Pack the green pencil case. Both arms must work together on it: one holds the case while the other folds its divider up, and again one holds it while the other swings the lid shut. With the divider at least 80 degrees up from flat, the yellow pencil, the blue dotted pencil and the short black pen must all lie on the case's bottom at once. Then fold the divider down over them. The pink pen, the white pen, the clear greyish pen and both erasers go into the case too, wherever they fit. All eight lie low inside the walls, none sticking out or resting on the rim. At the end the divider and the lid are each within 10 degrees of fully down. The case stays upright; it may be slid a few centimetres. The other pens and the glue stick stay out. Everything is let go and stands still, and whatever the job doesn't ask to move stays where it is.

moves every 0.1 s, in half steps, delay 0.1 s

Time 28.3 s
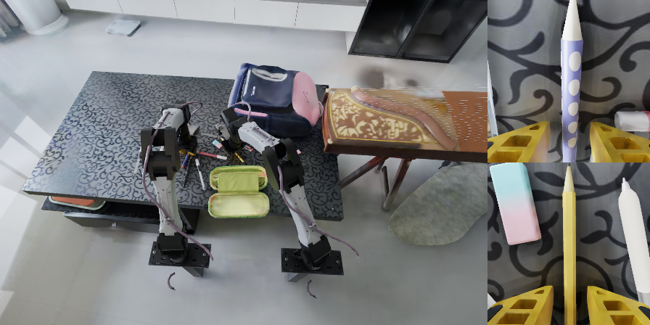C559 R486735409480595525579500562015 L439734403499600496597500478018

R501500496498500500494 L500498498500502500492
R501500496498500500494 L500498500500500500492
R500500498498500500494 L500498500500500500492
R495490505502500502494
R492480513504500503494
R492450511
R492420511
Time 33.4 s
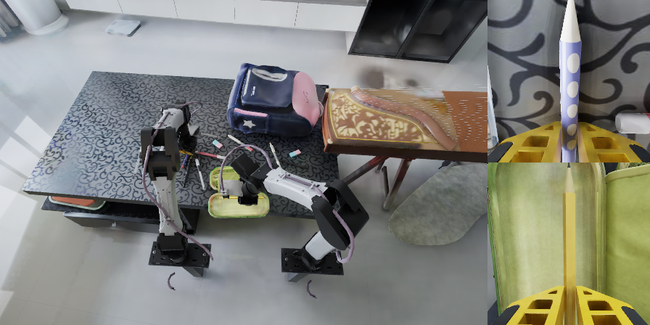C559 R496722345470595511501489599007 L439734403499600496597500478009

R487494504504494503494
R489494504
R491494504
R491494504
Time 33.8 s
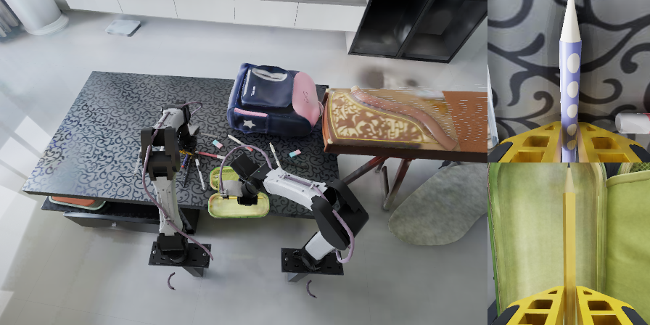C559 R496722345469594511499488599007 L439734403499600496597500478009

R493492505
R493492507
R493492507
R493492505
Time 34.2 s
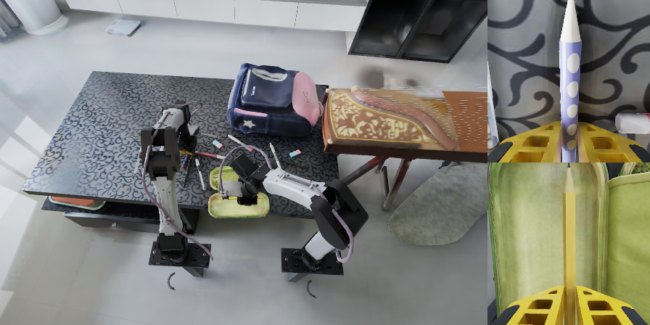C559 R496722345469594511499488599007 L439734403499600496597500478009

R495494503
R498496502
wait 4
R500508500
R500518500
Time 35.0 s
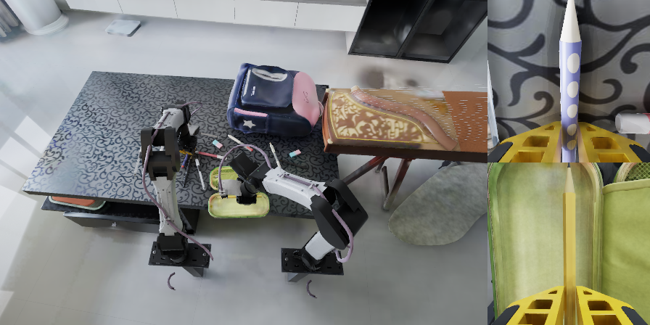C559 R495722346468594512499487599007 L439734403499600496597500478009

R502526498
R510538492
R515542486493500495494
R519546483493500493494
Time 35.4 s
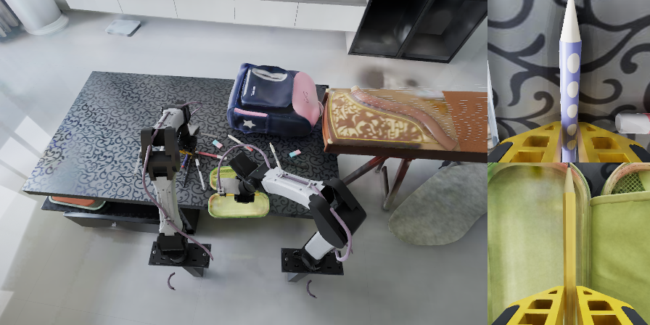C559 R492722348465593514499484599007 L439734403499600496597500478009

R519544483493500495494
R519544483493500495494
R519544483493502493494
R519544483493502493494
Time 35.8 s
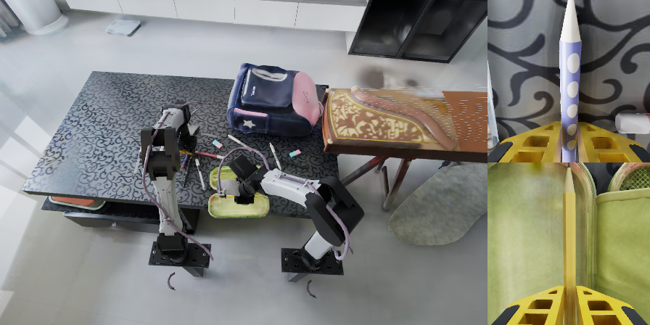C559 R492726348465593514499485599007 L439734403499600496597500478009

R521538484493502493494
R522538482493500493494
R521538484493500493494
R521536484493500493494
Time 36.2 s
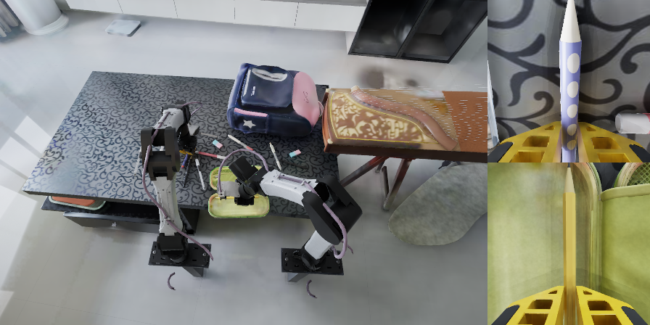C559 R492728348465593514499485599007 L439734403499600496597500478009

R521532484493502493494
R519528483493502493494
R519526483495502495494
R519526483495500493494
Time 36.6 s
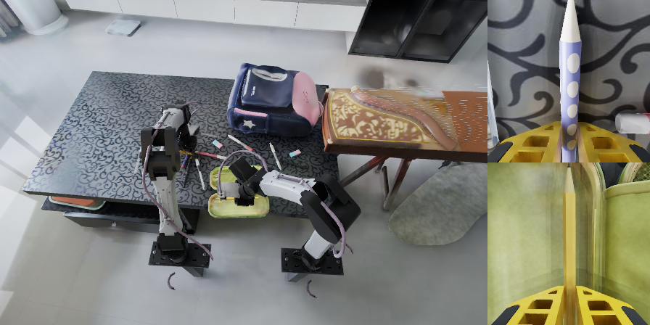C559 R492729347465593514499485599007 L439734403499600496597500478009

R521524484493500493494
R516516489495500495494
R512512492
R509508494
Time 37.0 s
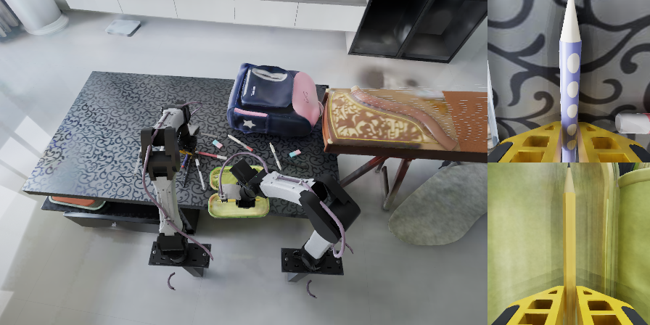C559 R494731346467594512499487599007 L439734403499600496597500478009

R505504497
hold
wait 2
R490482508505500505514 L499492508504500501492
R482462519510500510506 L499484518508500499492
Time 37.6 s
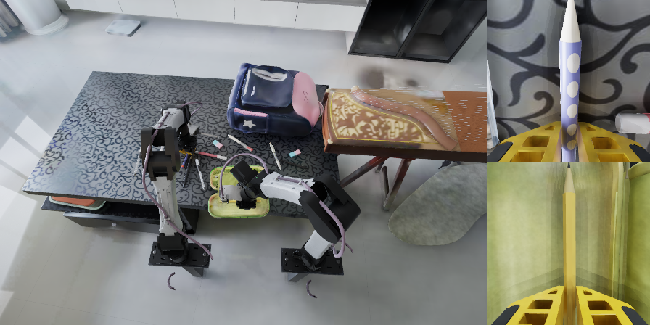C559 R495732345467594511499487599008 L439734403499600496597500478009

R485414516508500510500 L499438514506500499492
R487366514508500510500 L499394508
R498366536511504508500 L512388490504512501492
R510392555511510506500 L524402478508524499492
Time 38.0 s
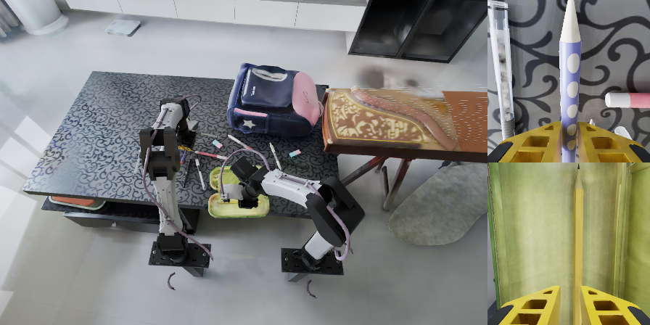C559 R496724344470595508498491600013 L439725404499600495597500477009

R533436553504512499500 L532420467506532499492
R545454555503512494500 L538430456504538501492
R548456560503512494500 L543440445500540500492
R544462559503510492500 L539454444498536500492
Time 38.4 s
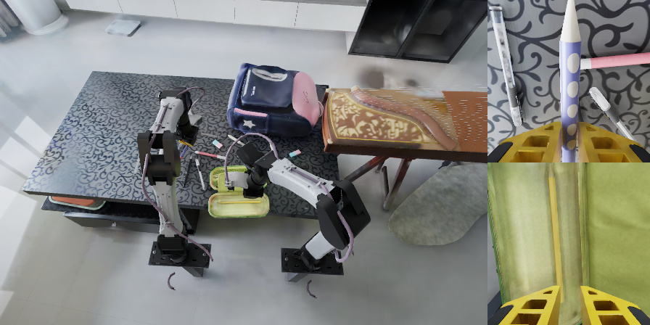C559 R503715349474596508505493600013 L444712399499600498593500463009

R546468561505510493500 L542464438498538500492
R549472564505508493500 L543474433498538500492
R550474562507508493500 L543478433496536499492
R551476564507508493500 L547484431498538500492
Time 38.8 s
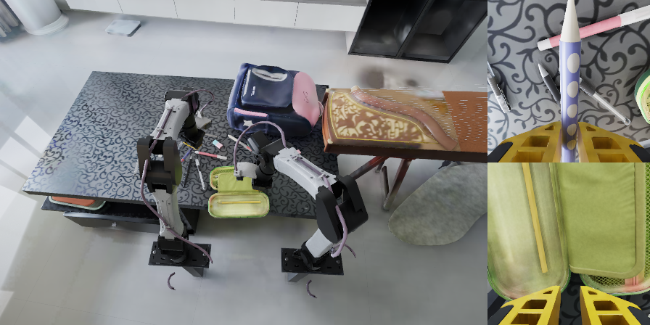C559 R512713355480598505511497599013 L452706391499600498584500446009

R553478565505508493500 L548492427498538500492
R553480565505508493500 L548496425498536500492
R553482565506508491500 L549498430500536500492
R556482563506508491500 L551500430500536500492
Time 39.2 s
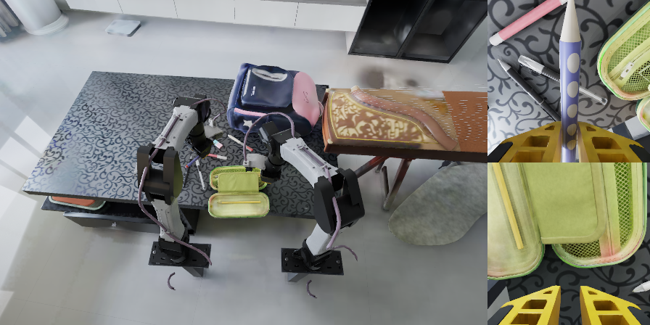C559 R521713362483599503517500599013 L460704380498600497572499431009

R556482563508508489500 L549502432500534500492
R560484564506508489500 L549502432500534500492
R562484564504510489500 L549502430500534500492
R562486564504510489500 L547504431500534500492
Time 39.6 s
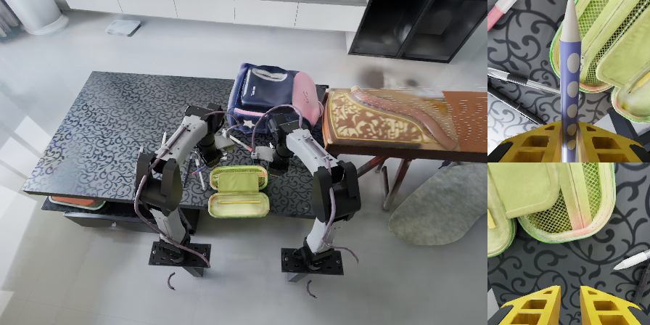C559 R529713369488599502522501597013 L470703370498600497558499418009

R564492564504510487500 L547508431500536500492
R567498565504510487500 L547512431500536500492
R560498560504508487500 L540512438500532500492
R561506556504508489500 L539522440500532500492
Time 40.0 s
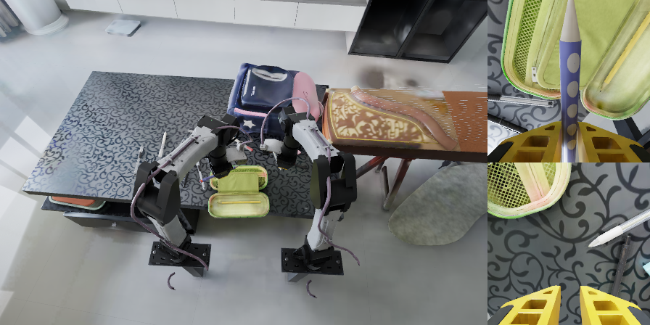C559 R538714377493600499529503596013 L479704359497600498540499408009

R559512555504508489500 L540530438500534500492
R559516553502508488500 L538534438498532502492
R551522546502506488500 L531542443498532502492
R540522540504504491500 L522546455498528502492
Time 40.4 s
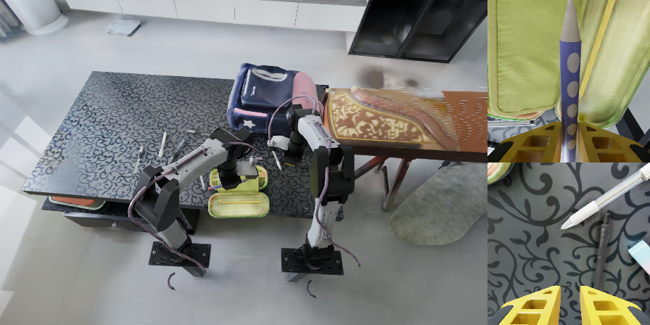C559 R546719383496600496533505594013 L488707351498600499522500403009

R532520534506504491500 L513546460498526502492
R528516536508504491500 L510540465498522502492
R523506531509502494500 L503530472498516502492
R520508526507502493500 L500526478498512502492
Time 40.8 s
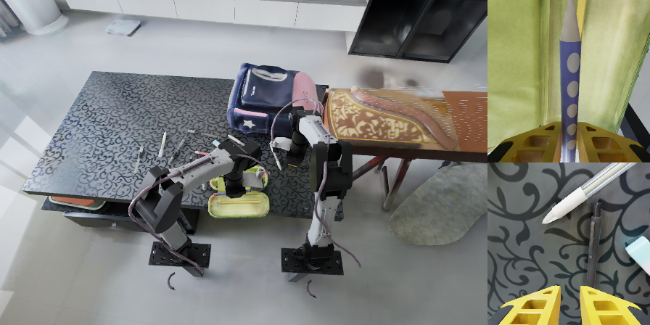C559 R550724385499600494535506593013 L492713346498600500510500400009

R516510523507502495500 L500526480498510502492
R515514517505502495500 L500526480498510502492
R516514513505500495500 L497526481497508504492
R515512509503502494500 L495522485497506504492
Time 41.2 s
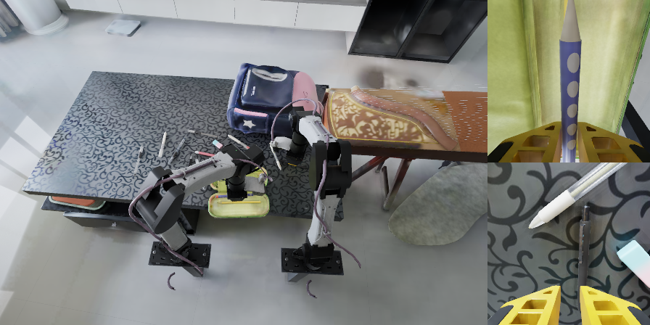C559 R550726387499600497535504593013 L494716344498600500505500400009

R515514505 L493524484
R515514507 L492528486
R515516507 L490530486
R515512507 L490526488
